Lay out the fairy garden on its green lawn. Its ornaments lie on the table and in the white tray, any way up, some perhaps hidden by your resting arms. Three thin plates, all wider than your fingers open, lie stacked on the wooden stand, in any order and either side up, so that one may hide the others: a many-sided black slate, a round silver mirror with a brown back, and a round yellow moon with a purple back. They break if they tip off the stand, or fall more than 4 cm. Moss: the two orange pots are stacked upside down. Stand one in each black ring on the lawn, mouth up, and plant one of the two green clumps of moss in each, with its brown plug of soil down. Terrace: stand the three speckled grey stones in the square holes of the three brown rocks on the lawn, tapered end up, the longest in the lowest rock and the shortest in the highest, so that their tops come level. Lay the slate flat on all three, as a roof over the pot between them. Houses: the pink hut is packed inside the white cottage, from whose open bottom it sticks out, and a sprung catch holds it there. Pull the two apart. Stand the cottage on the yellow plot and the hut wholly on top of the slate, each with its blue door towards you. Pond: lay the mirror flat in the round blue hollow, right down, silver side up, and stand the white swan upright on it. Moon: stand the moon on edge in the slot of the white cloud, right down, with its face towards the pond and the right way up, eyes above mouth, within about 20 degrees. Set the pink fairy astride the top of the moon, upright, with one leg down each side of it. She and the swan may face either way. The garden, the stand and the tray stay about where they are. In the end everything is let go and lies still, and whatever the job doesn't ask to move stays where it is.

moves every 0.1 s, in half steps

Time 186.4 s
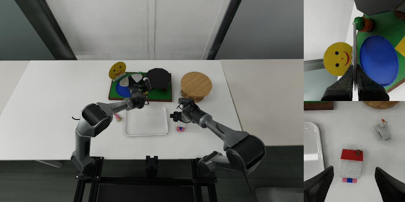C559 R544707345506596529599497490074 L468699400471547584527588460005

R495516486492508503500 L465528509511482515496
R495516486494508503500 L473520508509488513496
R495516488494506501500 L481514508509492511496
R495514490494506501500 L487510507509494509496
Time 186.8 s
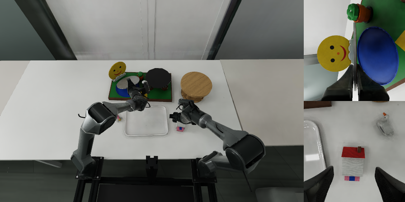C559 R543708343504596527599500485074 L465705400464544582525590463005

R495512490494504501500 L487506507509494509496
R495512492494504501500 L488506505507494509496
R495512492494504501500 L488504505507496507496
R495512492494504499500 L490502505507496507496
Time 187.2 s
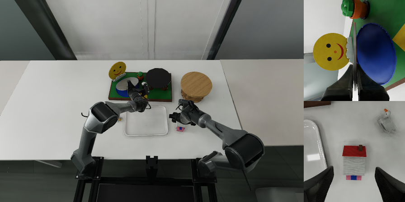C559 R543709343504597525599501483074 L463708400461543582524590464005

R495510492496504498500 L491502507507496507496
R497508492 L491496507507498507496
R499508494 L495490506508498505496
R502508496 L495486506508498505496
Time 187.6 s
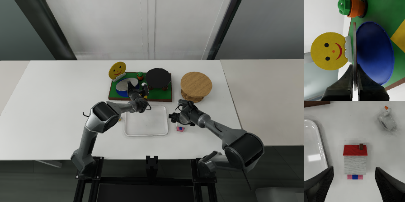C559 R542710342503597525598501481074 L463709400460542581523590464005

R502506496 L495486506506498505496
R502506496 L495488506506498505496
R502506496 L497486506506500505496
R502504496 L497488506506500503496
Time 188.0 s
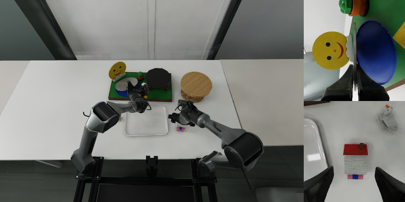C559 R542710342504597524598501481074 L462709400459540582521591466005

R502502498 L498490504
L498494504
L500498502
hold
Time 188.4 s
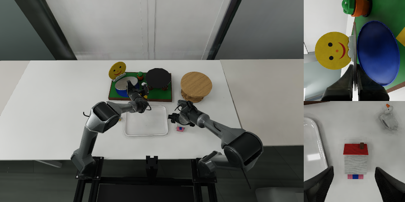C559 R542710342504597524598501481074 L462708400459539582521592467005

hold
L502502502
L506508503
L506510503498500500496
L506512503
L506512501
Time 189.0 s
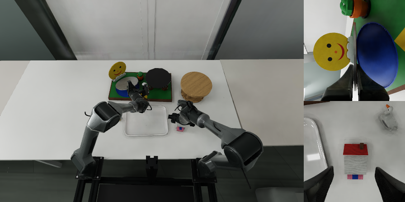C559 R542710342504597524598501481074 L463709401459539582521592467005

L506514499496502502496
L504514500
L504512500
L504510500490500497514
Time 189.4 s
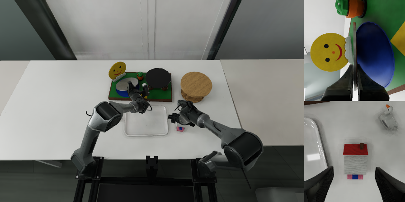C559 R542710342504597524598500481074 L463711401458539582520592466006

L502510500483498493512
L504514500475498488520
L504518498469498485512
L502516498464500481515
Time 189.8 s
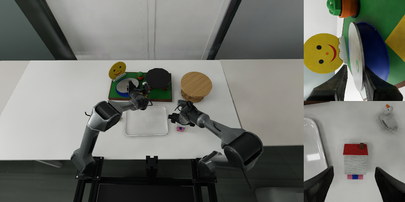C559 R542710342504597524598500481074 L463713401458551576524586456029

L502514498464500479509
L504514500464502479514
L508516499466504477510
L512514497472504480505
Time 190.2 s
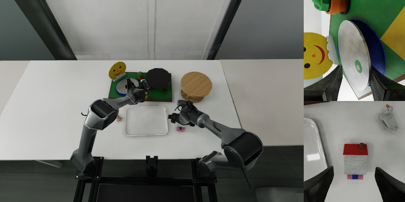C559 R542710342504597524598500481074 L462716401462567564532574441044

L516512495478506482500
L519508492487504485500
L521508488493504489500
L523504486497504490500
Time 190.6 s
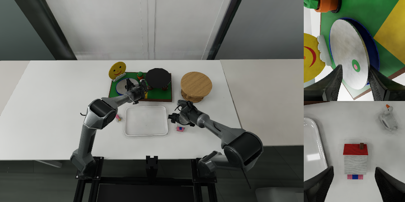C559 R542710342504597524598500481074 L463718399465573558535568436044

L525502484499504492500
L526500478499504492500
L526498476499504492500
L524488472499504492500
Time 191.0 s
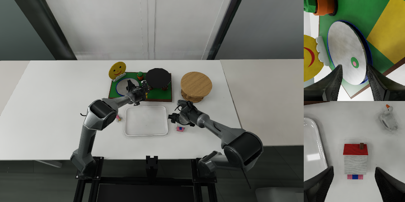C559 R542710342504597524598500481074 L465717397466574558535568435044

L521480470499502494500
L523470466
L525468460
L517480468497502494500
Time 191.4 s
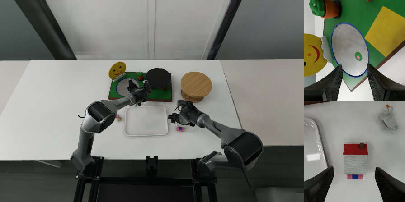C559 R542710342504597524598500481074 L468712394466573560536568436044

L510494479496502496500
L507504487496502496500
L503508490
L505506492
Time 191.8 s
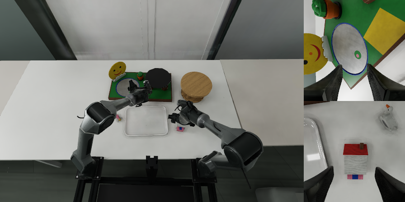C559 R542710342504597524598500481074 L469711392467573560536568436044

L505506492496502496500
L505504494
L504502498
L504502500
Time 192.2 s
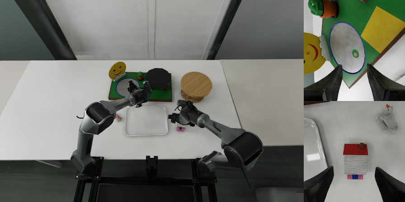C559 R542710342504597524598500481074 L469711391467574558536567435044

L504502500
hold
hold
hold
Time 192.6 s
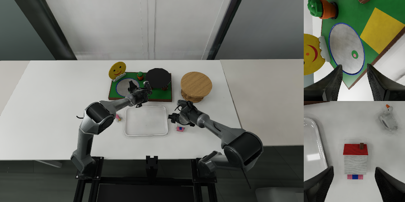C559 R542710342504597524598500481074 L469712391468575558536566435044

hold
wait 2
L482506500
L464510499
L452514500
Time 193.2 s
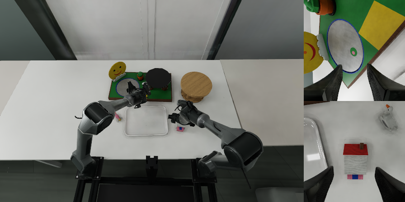C559 R542710342504597524598500481074 L466713390468575558536566434044

L446514503
L454514504
L462514503
L476514504
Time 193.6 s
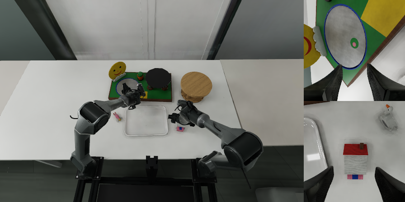C559 R542710342504597524598500481074 L460716389468575558537566434044

L484512505
L493510507
L495512508
L495510510
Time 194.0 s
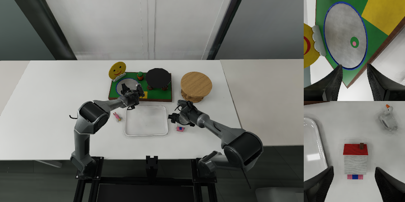C559 R542710342504597524598500481074 L458717390469575559537566435044

L495512512
L495512514
L496510518
L498506522
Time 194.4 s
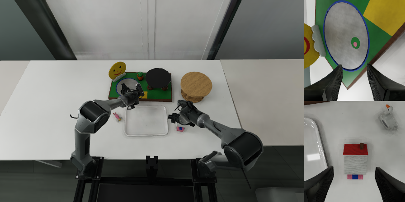C559 R542710342504597524598500481074 L458717391469575558537566435044

L498506522
L500504518
L499502516
L499494508
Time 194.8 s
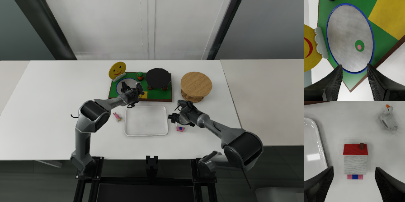C559 R542710342504597524598500481074 L458717393469575559537567435044

L498488502
L501478494
L505466490
L508456481
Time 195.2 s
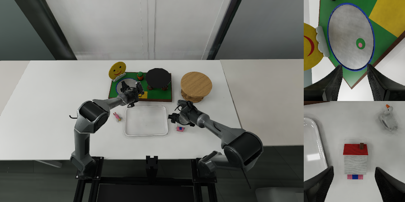C559 R542710342504597524598500481074 L458714392469575558537566434044

L514452477
L511466483
L503482492
L500492498
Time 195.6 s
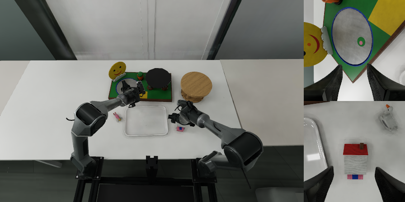C559 R542710342504597524598500481074 L460709389469575558537566435044

L498494502
L498494502
L500494502
L500496502
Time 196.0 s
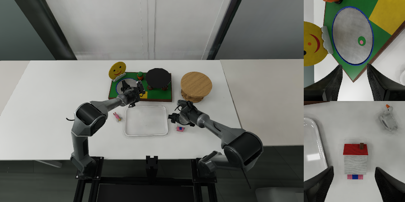C559 R542710342504597524598500481074 L459709389469575558537566435044

hold
hold
hold
R503520506
R503534510
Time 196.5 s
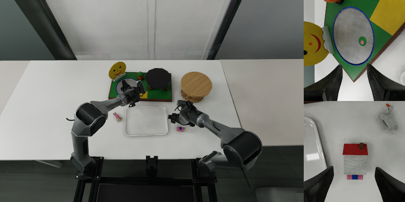C559 R542712342505597523598500482074 L460709390468575558537566435044

R503534508
R505532510
R505530510
R505530510
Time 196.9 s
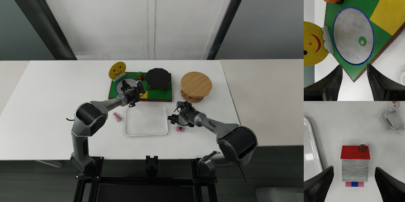C559 R542717343505597523598499482074 L460709390468575558537566435044

R505522508
R505520506
R504518504
R502520504
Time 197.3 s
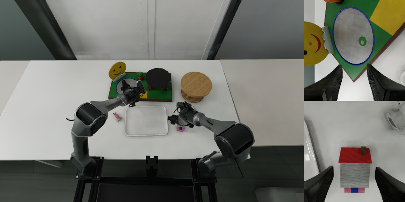C559 R542720344505597523598499482074 L460709390468575558537566435044

R503520506
R505518506
R504512504
R504508502
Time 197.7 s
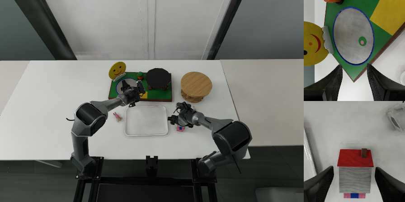C559 R543722345505597524598499482074 L460709390468575558537566435044

R504504500
R504504500
R504504500
R504504500
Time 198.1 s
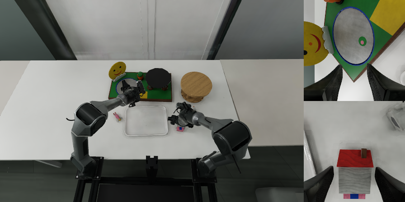C559 R543722345505597524598500482074 L460709390468575558537566435044

hold
hold
hold
hold
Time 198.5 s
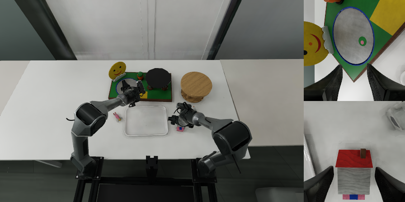C559 R543723345505597524598500482074 L460709390468575558537566435044

R500500500500500500463
R500500500500500500463
R500500500500500500477
R500500500500500500488
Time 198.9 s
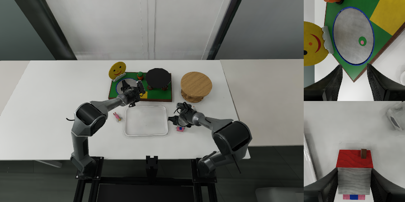C559 R543723345504597524598500481050 L460709390468575558537566435045

R500500500500500500488
R500500498500500500488
R500498500 L505494494499504492513
R500496500 L509490487499506486513
R500486500502498502490 L518482476500510472507
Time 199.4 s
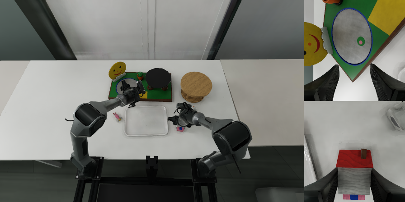C559 R543723345504597524598500481050 L461708388472576558538565434057

R500478500504498504490 L525474470499514462500
R498462500504500502490 L527470466500516456500
R496450500500502502490 L529470463502516454500
R484444505497508506490 L533474461504516451500
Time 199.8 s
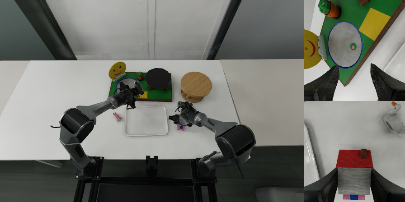C559 R543718345504597525598500481050 L465704382495580559546555430057

R473442508495510508490 L535474459506516451500
R457450516495518516490 L537476459508516451500
R446456521496522520490 L538474457508516451500
R438462523496524524490 L540476456510514451500
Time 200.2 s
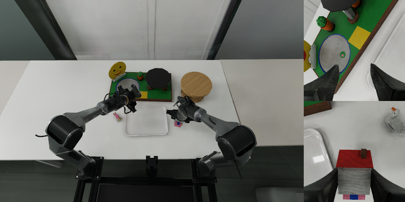C559 R539712347501597523596505474050 L470701376517578560553544427057

R436468522494526525490 L540476454514514451500
R434470522494528525490 L542476452516510450500
R434470522494528527490 L542474450518510450500
R432468522494528527490 L547474446520510450500
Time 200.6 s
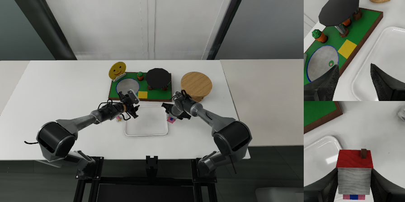C559 R529707352491597521589517457050 L477700366543565563558534426057

R432468522494526527490 L553474441522510450500
R432468522494526527490 L555472437526510454500
R434468522494526525490 L553470437530510457500
R451474514496518518490 L535472459523506470500
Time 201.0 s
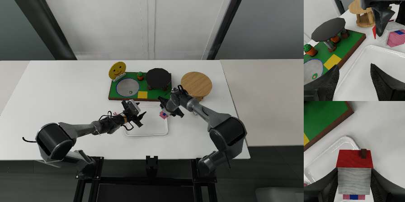C559 R520704357483596520578526444050 L487697355561545565559528425057

R449474514496518518490 L531474461526504476500
R443472515496520522490 L532480457528502479500
R453474512498516518490 L523488468523500486500
R453474512498516518490 L521490488519498490500
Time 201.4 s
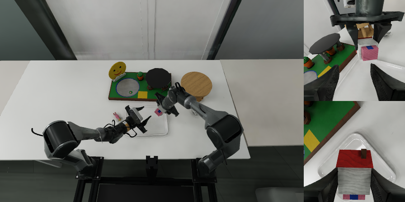C559 R514702359477595520570530435050 L493695348567530568560531426057

R451472514498516518490 L524494502517498490500
R461476511497512516490 L516496503513498493500
R468478507499508512490 L517494513510498495500
R474482502499504510490 L518494523506498495500
